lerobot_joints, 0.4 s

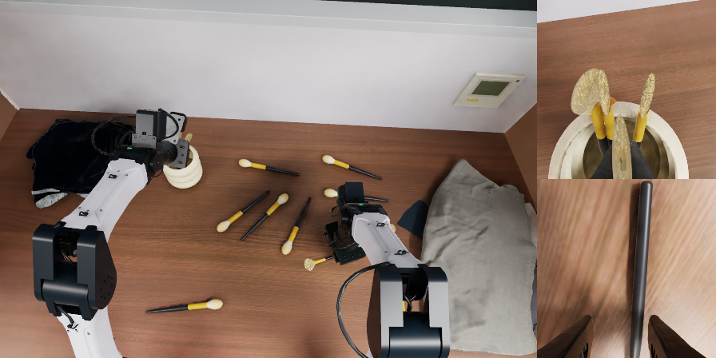R joints 2 110 68 -47 -1 71, 337 -231 22, 2 2 -100, -93 -37 -3, 33. L joints -5 121 97 -26 2 4, 559 200 129, 63 -9 -77, -15 -99 -1, 6. Camera 65 -45 903, 47 0 -88, 5 -100 2
{"right_j1.pos": 2.4, "right_j2.pos": 109.5, "right_j3.pos": 67.7, "right_j4.pos": -46.7, "right_j5.pos": -1.0, "right_j6.pos": 70.8, "right_grip.pos": 36, "left_j1.pos": -5.0, "left_j2.pos": 121.2, "left_j3.pos": 97.1, "left_j4.pos": -25.8, "left_j5.pos": 2.5, "left_j6.pos": 4.0, "left_grip.pos": 7}

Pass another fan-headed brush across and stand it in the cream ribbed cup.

{"right_j1.pos": 2.0, "right_j2.pos": 109.9, "right_j3.pos": 65.8, "right_j4.pos": -46.0, "right_j5.pos": -0.2, "right_j6.pos": 71.2, "right_grip.pos": 37, "left_j1.pos": -5.2, "left_j2.pos": 120.8, "left_j3.pos": 95.5, "left_j4.pos": -25.1, "left_j5.pos": 2.2, "left_j6.pos": 4.5, "left_grip.pos": 0}
